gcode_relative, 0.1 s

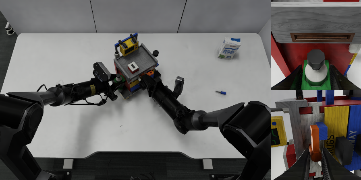R 365 -18 137, 80 57 -17, -15 -8 -99, 15. L 380 88 96, 50 -71 -49, -82 -58 0, 32. Camera -14 16 840, 43 1 -90, 2 -100 0

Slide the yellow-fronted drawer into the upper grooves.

T1 G91 G1 X0.0 Y0.0 Z0.0 A0.0 B-0.2 C0.1 S27.5
T2 G91 G1 X0.0 Y0.0 Z0.0 A0.0 B0.0 C0.0 S0.0
